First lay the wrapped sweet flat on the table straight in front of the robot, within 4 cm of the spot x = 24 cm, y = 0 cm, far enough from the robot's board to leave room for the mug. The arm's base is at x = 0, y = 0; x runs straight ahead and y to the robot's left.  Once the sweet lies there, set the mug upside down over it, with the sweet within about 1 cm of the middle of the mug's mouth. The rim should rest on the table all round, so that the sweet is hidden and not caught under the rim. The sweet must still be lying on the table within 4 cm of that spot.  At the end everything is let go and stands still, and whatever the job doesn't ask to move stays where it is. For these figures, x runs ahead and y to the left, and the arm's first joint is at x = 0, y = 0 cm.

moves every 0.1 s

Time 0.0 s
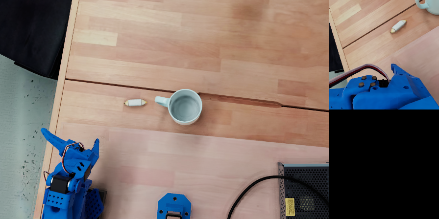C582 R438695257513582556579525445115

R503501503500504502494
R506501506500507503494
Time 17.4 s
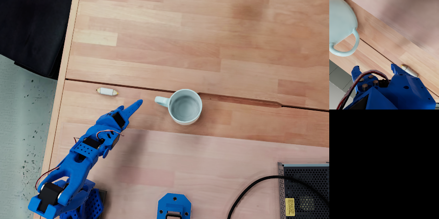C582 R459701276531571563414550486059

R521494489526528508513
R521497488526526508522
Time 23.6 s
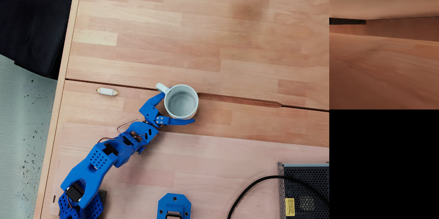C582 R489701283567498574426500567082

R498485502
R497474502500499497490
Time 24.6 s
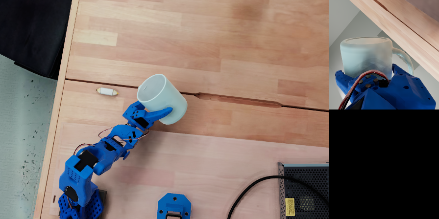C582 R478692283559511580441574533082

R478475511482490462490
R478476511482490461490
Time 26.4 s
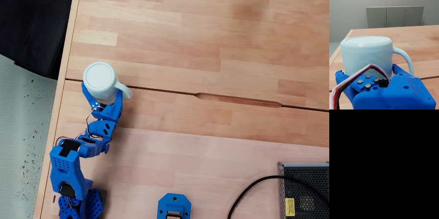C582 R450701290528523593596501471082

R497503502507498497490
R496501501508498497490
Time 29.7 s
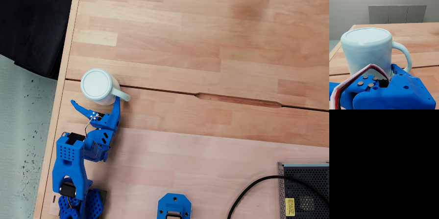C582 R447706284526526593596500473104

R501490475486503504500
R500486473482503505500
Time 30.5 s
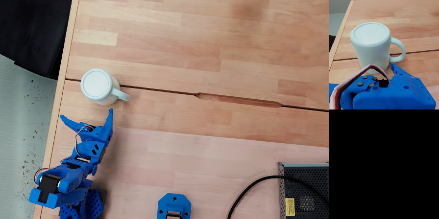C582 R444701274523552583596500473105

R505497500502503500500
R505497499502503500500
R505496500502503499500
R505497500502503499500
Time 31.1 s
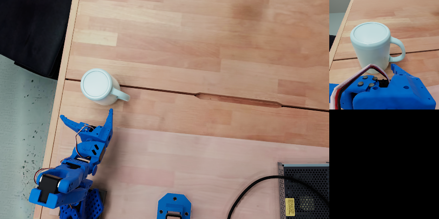C582 R444701274523552582596500473105

R505497500502503499500
R505497500502503499500
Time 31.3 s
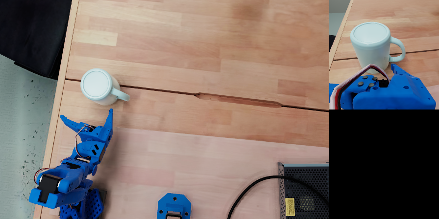C582 R444701274523552582596500473105

R505496500502503499500
R505496500502503499500
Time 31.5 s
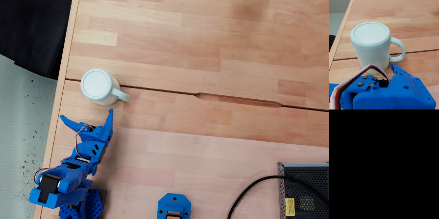C582 R444701274523552582596500473105

R505496500503503499500
R505497500502503499500
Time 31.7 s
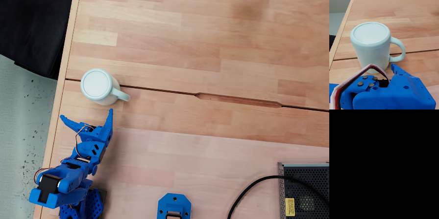C582 R444701274523552582596500473105

R505497500502503500500
R505496500502503499500
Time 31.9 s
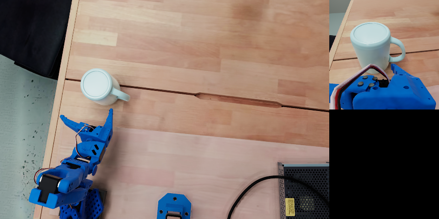C582 R444701274523552582596500473105

R505496500502503499500
R505497500502503499500
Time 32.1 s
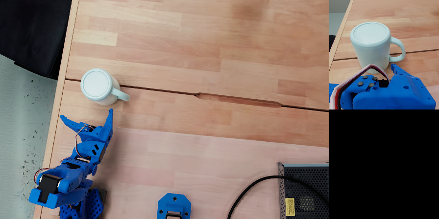C582 R444701274523552582596500473105

R505497500502503499500
R505497500502503499500
R505496500503503499500
done
